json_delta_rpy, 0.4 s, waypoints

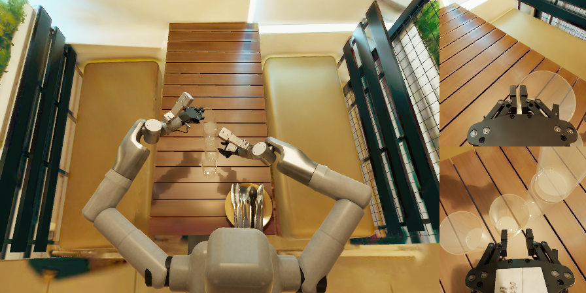R 498 47 201, 38 63 -68, 89 -44 9, 24. L 621 146 306, 65 -64 -40, -70 -71 0, 5. Camera 68 54 1231, 39 0 -92, 4 -100 1

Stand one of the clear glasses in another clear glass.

{"right": {"position": {"x": 4.0, "y": 3.4, "z": 0.1}, "rotation": {"roll": 0.4, "pitch": 0.5, "yaw": -1.4}, "grip": 0.34}, "left": {"position": {"x": 0.0, "y": 0.0, "z": 2.2}, "rotation": {"roll": -0.2, "pitch": -0.3, "yaw": 0.0}, "grip": 0.00}}
